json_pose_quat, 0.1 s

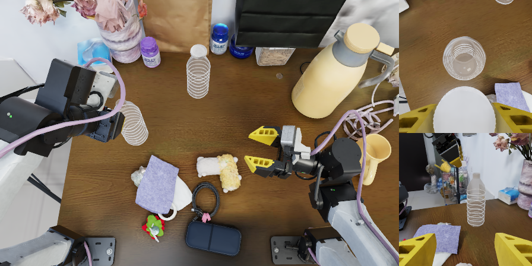R 216 -132 229, 26 97 0, 97 -26 -1, 50. L 279 196 252, 45 -16 -88, -33 -94 0, 42. Camera 1 1 852, 37 -2 -93, -1 -100 2
{"right": {"position": [0.216, -0.132, 0.229], "rotation": [0.434, -0.562, -0.429, -0.558], "gripper": 0.050}, "left": {"position": [0.279, 0.196, 0.252], "rotation": [0.043, 0.955, -0.163, 0.243], "gripper": 0.042}}

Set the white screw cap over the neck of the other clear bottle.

{"left": {"position": [0.307, 0.187, 0.247], "rotation": [0.043, 0.955, -0.164, 0.244], "gripper": 0.038}}
